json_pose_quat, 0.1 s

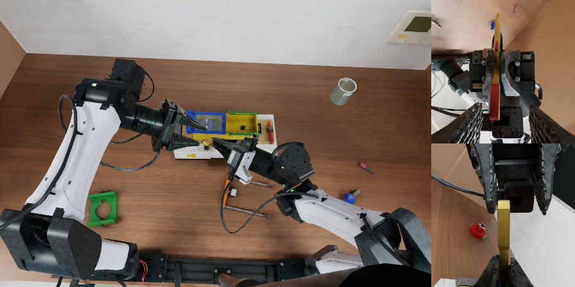R 266 28 252, 38 92 8, 68 -33 65, 6. L 263 71 294, -1 -89 -45, 65 -35 67, 34. Camera -32 33 836, 45 0 -89, 3 -100 2
{"right": {"position": [0.266, 0.028, 0.252], "rotation": [0.173, -0.397, -0.550, -0.714], "gripper": 0.006}, "left": {"position": [0.263, 0.071, 0.294], "rotation": [0.489, 0.800, 0.293, -0.187], "gripper": 0.034}}

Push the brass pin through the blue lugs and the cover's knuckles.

{"right": {"rotation": [0.174, -0.397, -0.550, -0.714], "gripper": 0.000}, "left": {"position": [0.253, 0.063, 0.285], "rotation": [0.483, 0.796, 0.308, -0.195]}}
